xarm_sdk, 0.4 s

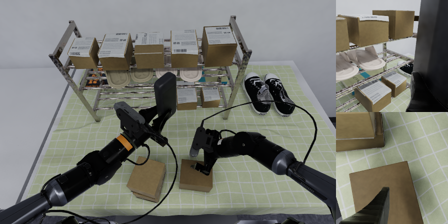R 249 -80 134, 22 47 -86, 94 -34 6, 99. L 293 33 336, 73 -68 0, -68 -73 1, 24. Camera -5 7 749, 58 3 -82, 0 -100 -3
right.set_servo_cartesian([248.7, -79.6, 134.4, 175.9, -30.9, 72.3])
right.set_gripper_position(845)
left.set_servo_cartesian([293.3, 32.8, 336.2, 114.5, -89.5, 22.7])
left.set_gripper_position(204)

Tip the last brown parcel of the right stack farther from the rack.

right.set_servo_cartesian([210.2, -97.9, 132.3, 179.0, -26.0, 79.1])
right.set_gripper_position(850)
left.set_servo_cartesian([293.2, 32.9, 336.0, 113.1, -89.6, 24.1])
left.set_gripper_position(0)
